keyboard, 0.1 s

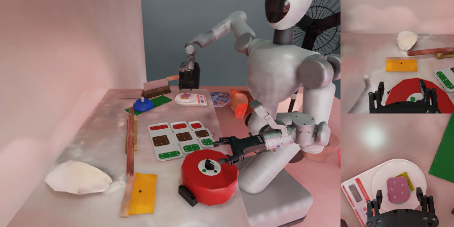R 103 554 1277, -15 93 -34, -91 1 41, 69. L 156 434 494, -95 30 -3, -4 -4 100, 70. Camera 646, 0 51 86, 100 1 0

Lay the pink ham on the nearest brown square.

R> f5 q1
